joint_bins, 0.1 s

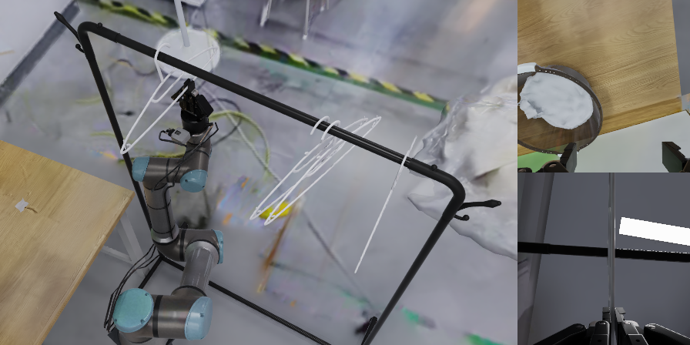R joints 218 -217 118 -171 -90 -29, 200 -766 575, 1 0 100, -99 -15 1, 8. L joints 73 -125 111 -103 -81 -15, 379 356 436, 48 2 -88, -1 100 1, 87. Camera -566 -134 1671, 34 -42 -84, -76 -65 1

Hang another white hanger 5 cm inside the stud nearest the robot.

134 129 124 131 128 124 1 128 128 128 128 128 128 255
